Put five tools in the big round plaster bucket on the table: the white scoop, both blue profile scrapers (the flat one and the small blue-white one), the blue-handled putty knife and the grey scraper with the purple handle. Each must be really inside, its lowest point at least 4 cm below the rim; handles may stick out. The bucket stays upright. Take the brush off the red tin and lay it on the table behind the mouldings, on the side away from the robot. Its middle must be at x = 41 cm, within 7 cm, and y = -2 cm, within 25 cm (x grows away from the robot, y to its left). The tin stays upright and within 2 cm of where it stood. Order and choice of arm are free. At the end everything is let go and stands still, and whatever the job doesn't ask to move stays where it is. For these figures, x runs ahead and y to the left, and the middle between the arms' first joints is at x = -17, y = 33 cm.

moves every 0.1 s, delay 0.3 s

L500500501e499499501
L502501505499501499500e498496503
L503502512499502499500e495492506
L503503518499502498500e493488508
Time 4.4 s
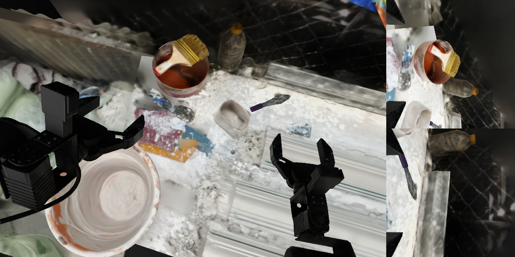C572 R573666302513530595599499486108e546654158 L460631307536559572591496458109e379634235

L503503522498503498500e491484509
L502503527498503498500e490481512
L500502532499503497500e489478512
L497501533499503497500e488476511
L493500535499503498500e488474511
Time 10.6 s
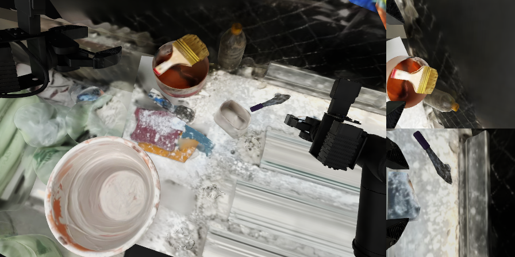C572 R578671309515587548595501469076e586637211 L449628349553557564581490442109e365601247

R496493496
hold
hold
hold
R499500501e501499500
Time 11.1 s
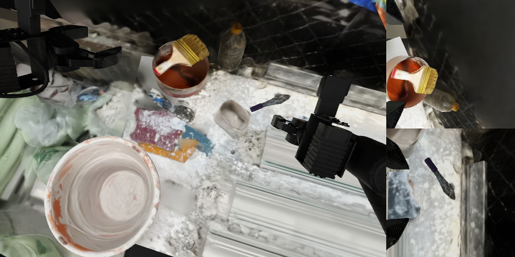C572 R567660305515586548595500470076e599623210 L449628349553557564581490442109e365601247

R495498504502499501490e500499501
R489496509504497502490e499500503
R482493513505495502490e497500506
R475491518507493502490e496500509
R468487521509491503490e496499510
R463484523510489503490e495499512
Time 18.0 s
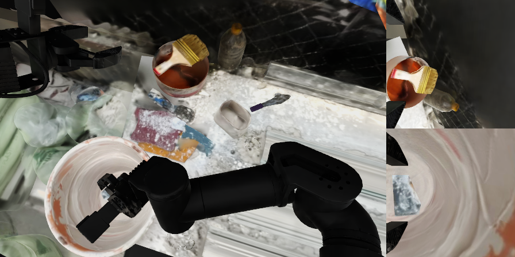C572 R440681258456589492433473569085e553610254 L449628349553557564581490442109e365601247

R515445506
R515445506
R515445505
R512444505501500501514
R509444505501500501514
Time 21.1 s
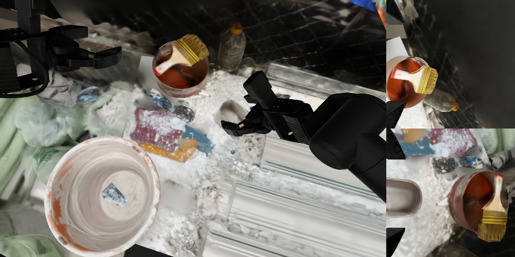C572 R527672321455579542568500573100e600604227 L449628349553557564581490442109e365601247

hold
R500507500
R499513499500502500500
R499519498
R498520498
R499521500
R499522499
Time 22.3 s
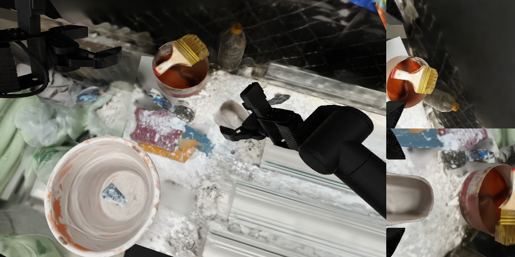C572 R527684320456579543570500571100e598608226 L449628349553557564581490442109e365601247

R500500500500500500460
R499500500500500500460
R499500500500500500460
R500500500500500500460
R500480500
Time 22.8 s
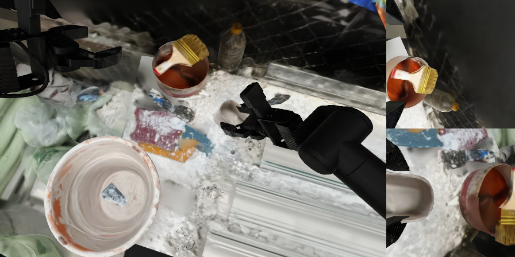C572 R527684320456579543570500571072e598608226 L449628349553557564581490442109e365601247

R500460500
R500465505
R501484506
hold
hold
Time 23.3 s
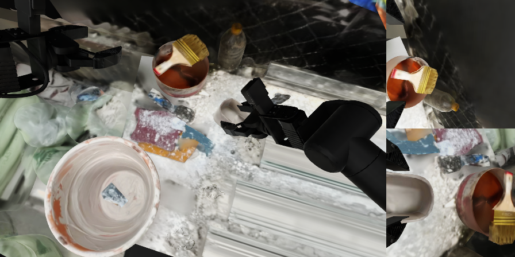C572 R527676320456579542570501571072e599606226 L449628349553557564581490442109e365601247

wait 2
R487489500501496501490e498497505
R449464498504485504490e491489517
R403431488508471507490e480479532
R372408466511459506490e470466543
R418439474508473503490e479475528
R421441454508469500490e475469528
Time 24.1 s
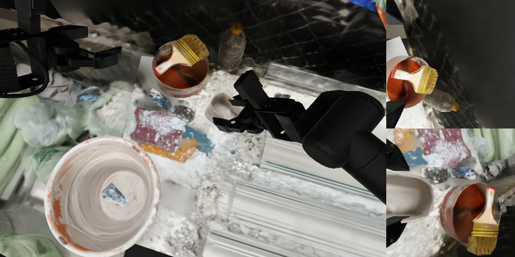C572 R514666319447576538559501581072e597602230 L449628349553557564581490442109e365601247

R412440419508457495490e464456532
R430451436508467497490e471465524
R454470434507471494490e472464517
R463480417506466489490e466458516
R466482410507464487490e462456515
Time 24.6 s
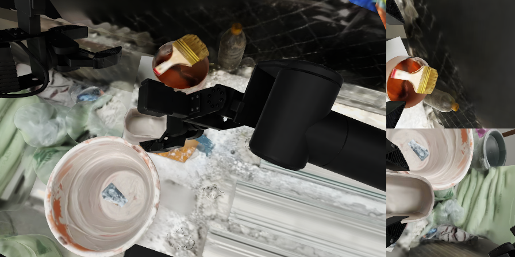C572 R466633293430571506499490600072e583586247 L449628349553557564581490442109e365601247

R488494448506478490490e475472507
R496498481503491496490e490488502
R499500497
R500500500
hold
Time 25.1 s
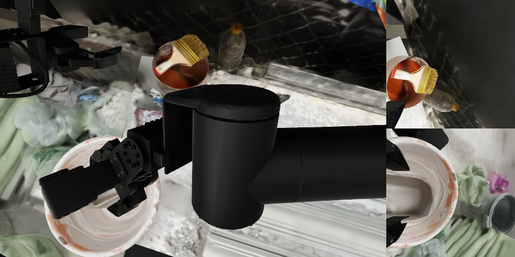C572 R452625260445582483453486587072e569570253 L449628349553557564581490442109e365601247

hold
R496514499
R493529498
R492538495
R494527495
R494526495
R492531496
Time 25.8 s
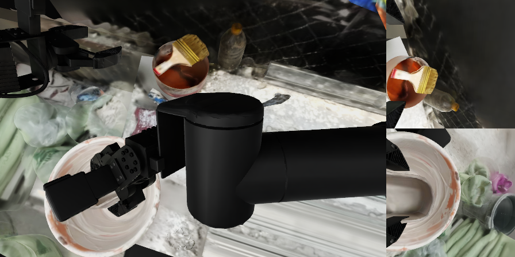C572 R451632260445582484452485587072e568573254 L449628349553557564581490442109e365601247

R492538494
R494527496
R494527496
R492531498
R492538495
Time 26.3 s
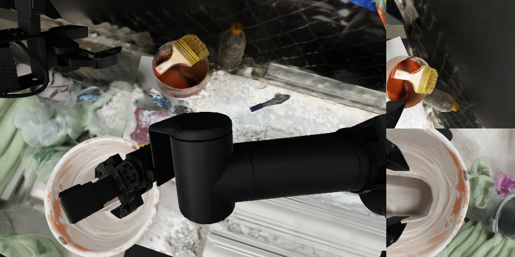C572 R447647259445582483452486587072e564581256 L449628349553557564581490442109e365601247

R494527496
R494526495
R492531497
R492538495
R494527496
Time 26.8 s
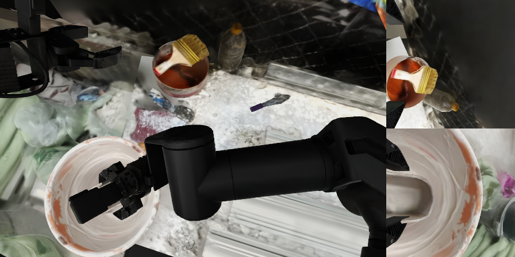C572 R444661258445582483452486587072e561589257 L449628349553557564581490442109e365601247

R496519496
R496516498e496518497
R497511498500500500518e498515498
R498504497499500500518
R498499499500500500516
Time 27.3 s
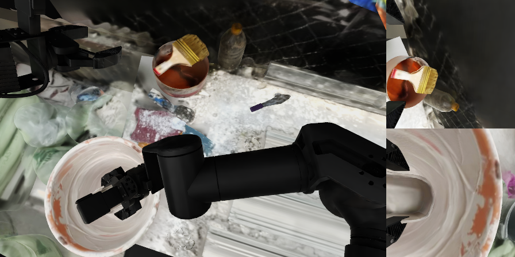C572 R441674257446582483452486586072e557596257 L449628349553557564581490442109e365601247

R500500500500500500508
hold
hold
hold
hold
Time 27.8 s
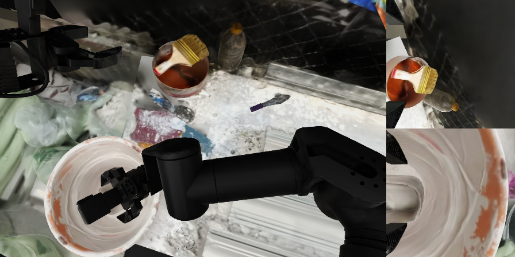C572 R440676256446582483452486587089e557599257 L449628349553557564581490442109e365601247

R506476502
R511453503
R512438508
R512439508
R513439510502500501460
R514439510501500501460
R520443516501501500463
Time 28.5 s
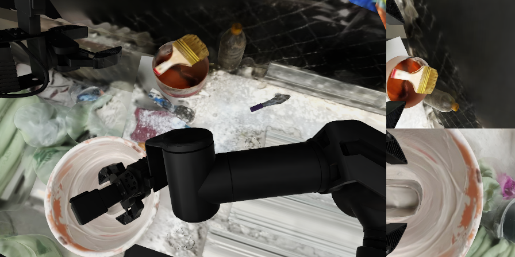C572 R445659257446582482452487587089e562590257 L449628349553557564581490442109e365601247

R525447522502501500481
R528449525502501500493
R528449525
R516468517
R505488509
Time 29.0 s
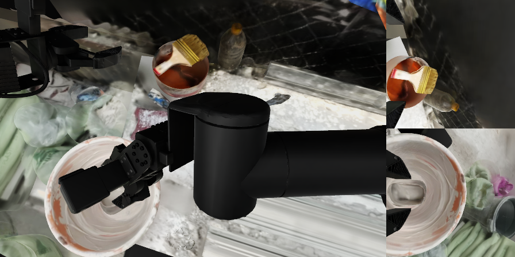C572 R455631263446582482451487586047e571576253 L449628349553557564581490442109e365601247

hold
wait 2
R500501503500501501500e501502500
R499503509499505502500e503505500
R500507518498511503500e504510499
R502512525496515504500e507514499
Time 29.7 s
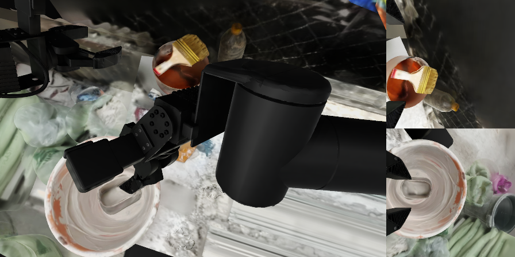C572 R461621268446582483452486587046e576570250 L449628349553557564581490442109e365601247

R505517532495519505500e509519498
R511525538495523505500e510523497
R519532540494525503500e511525496
R527540540493526501500e511526495
R533546538493527499500e510528494
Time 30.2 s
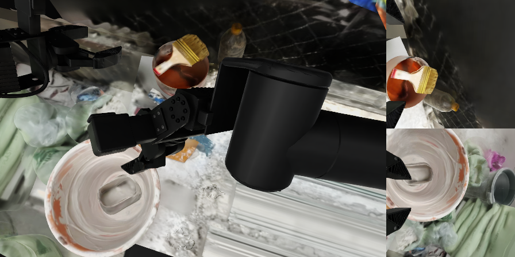C572 R461625278438578492472487595046e578575250 L449628349553557564581490442109e365601247

R540553532493527496500e510528492
R545555524493525494500e510527491
R549556516493523493500e510526490
R550556509493521492500e510525489
R548552502493518492500e508522489
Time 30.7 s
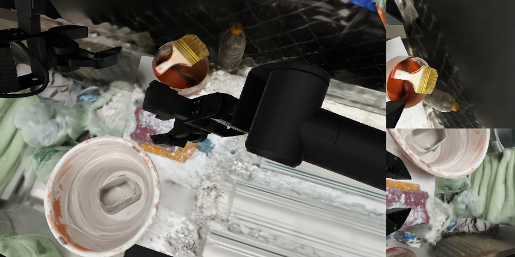C572 R478647300441579517523496597046e583589246 L449628349553557564581490442109e365601247

R543546496493515492500e507519490
R536537494494511492500e505515492
R527528493496508494500e503512494
R516516495498505497500e503507495
R506507497e502503498
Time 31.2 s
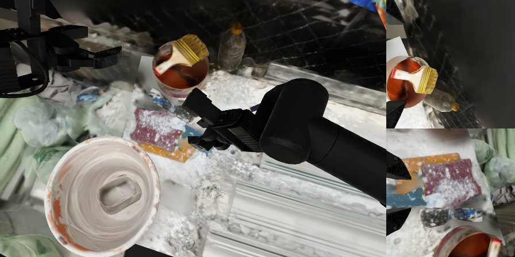C572 R502672303460588525553500585046e587599241 L449628349553557564581490442109e365601247

R501502499
hold
hold
hold
R497515501
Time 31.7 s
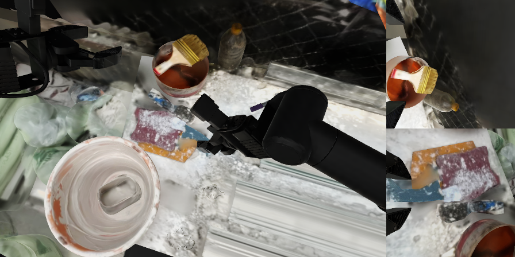C572 R507678302466591525558500581046e588602240 L449628349553557564581490442109e365601247

R494530503
R492536500
R495529498
R498522498
R499513499
R499507499
R498502500500499500460
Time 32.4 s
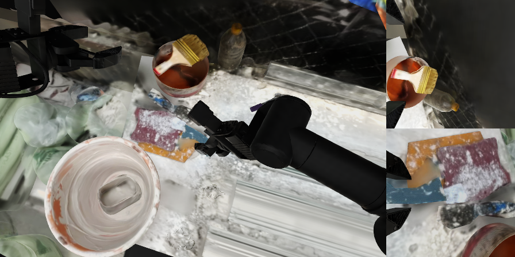C572 R506690303466591525558500581046e586607240 L449628349553557564581490442109e365601247

R499501499500500500460
R499500500500500500464
R500501500500500500474
R500501499500500500474
R500501499500500500474
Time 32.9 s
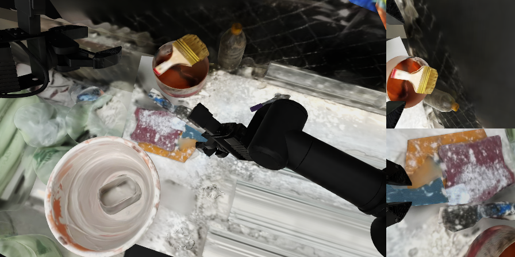C572 R505692303466591525558500581027e585608240 L449628349553557564581490442109e365601247

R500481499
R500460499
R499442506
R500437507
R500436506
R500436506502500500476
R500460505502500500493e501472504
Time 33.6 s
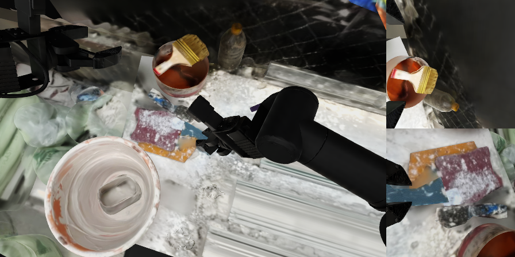C572 R505681301466591523558501581027e586603241 L449628349553557564581490442109e365601247

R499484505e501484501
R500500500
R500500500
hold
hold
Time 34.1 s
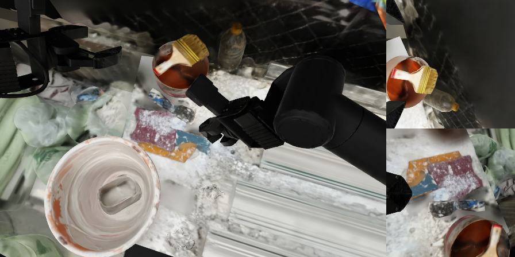C572 R505659303466591524558500581000e587591244 L449628349553557564581490442109e365601247

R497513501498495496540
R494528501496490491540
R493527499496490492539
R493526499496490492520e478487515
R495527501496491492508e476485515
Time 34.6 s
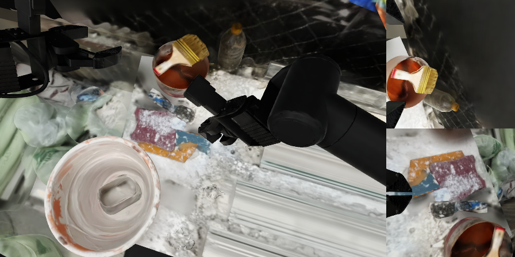C572 R505663303468592521554499584016e584591245 L449628349553557564581490442109e365601247

R496526501497491491500
R499515502499495495500
R497511501499496496500
R498512501498495496500
R496513500498495496500
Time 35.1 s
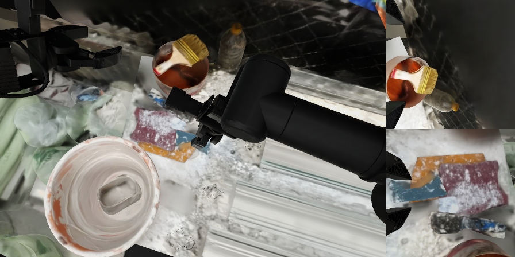C572 R502676303478597511540499592045e573587253 L449628349553557564581490442109e365601247

R498511501499496497500
R498508500499497498500e490494504
R499507500499497498500e490494504
R500506502499497497500
R499507501499498497500
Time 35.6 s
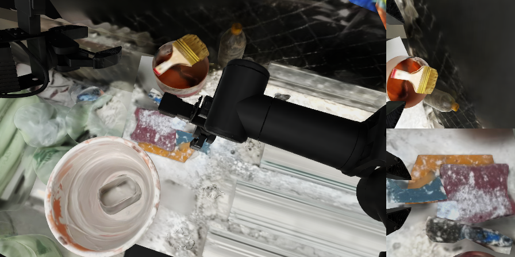C572 R500682303483598506533500594045e567587255 L449628349553557564581490442109e365601247

R498506501500498498500
R498504500
hold
hold
hold
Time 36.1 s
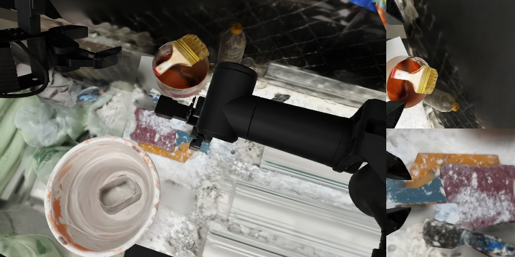C572 R500685303486599505529500596045e563586257 L449628349553557564581490442109e365601247

hold
R501506501
R502511502
R502513501499501500500
R501507500
R500506500
R500506500
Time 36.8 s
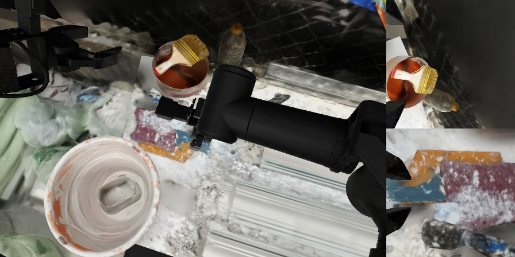C572 R500688304486599505529499596045e563587257 L449628349553557564581490442109e365601247

R500508499
R500508500e499511499
R500506500e500511499
R499504498
R500503499
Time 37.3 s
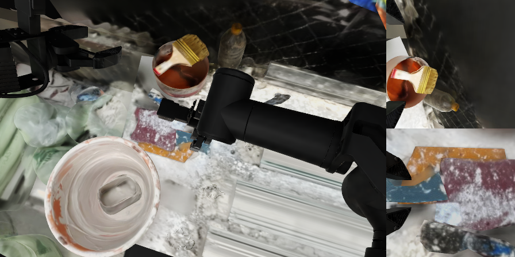C572 R501691304487599505530500596045e562589257 L449628349553557564581490442109e365601247

R501502500500500500460
R500501500500500500460
R501501502501500499463
R503500501500501499474
R502500500500501499474
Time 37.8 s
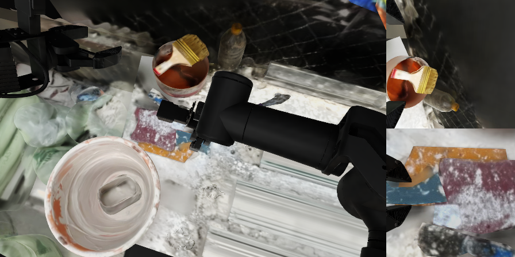C572 R500692303486599504529500596033e562592256 L449628349553557564581490442109e365601247

R502500499500500500474
hold
hold
hold
hold
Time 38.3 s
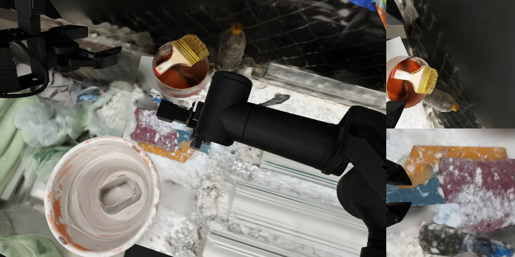C572 R500692304486599504530500596028e562592257 L449628349553557564581490442109e365601247

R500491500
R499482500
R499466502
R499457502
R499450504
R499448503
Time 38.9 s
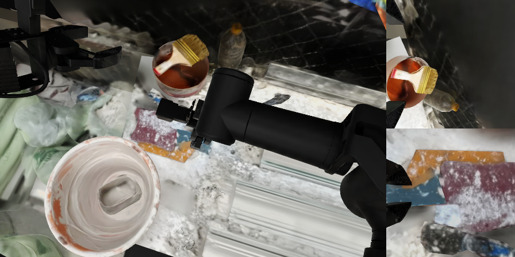C572 R500688303487599503530501596028e563589256 L449628349553557564581490442109e365601247

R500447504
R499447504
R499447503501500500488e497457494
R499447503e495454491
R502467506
